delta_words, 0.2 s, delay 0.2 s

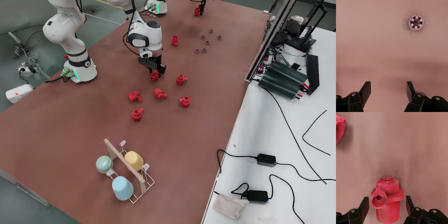R -34 821 927, 2 100 3, -88 0 48, 67. L 342 737 1665, 0 100 -2, -27 -2 -96, 60. Camera 859, 5 80 60, 100 -6 0

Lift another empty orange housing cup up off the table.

R right 2 down 2 away 1 tipaway 0 open 1 L right 6 down 4 near 58 tipaway 1 cw 1 open 1
